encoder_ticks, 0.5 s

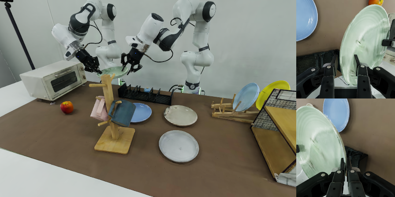R joints 6 -13 -3 -134 47 113 -22, 454 -211 223, -4 68 -73, 3 -73 -68, 5. L joints -11 -5 -27 -122 -40 132 -15, 442 -33 244, 3 -55 -83, 4 -83 55, 34. Camera 1190 318 529, -83 -23 -51, -27 96 0
2112,1903,2019,523,2588,3329,1801,5,1920,1991,1742,663,1598,3554,1879,34

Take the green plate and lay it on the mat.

2109,1912,2014,521,2579,3339,1792,0,1954,1871,1822,614,1582,3425,1944,34
